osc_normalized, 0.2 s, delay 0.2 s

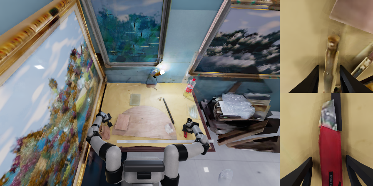R 387 -489 13, 19 -5 -98, -30 -95 -1, 50. L 505 382 14, 17 20 -96, -58 81 7, 30. Camera -57 30 1223, 62 -2 -79, -1 -100 2

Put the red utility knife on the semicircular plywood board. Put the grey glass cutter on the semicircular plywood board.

[0.009, -0.007, 0.018, 0.003, -0.004, -0.011, 0.81, 0.001, 0.006, 0.001, 0.000, 0.000, 0.000, 1.00]
